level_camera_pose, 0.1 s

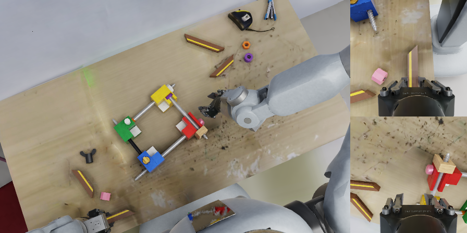R 99 1141 303, -32 90 28, -64 1 -77, 48. L -212 1219 -77, 24 97 10, 37 0 -93, 24. Camera 1239, 0 98 22, 100 0 0
R525785326468590528436501423048 L447805231524597510537500407024

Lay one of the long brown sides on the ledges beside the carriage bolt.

R526785334468591528437502422050 L447805231524597510537500407000
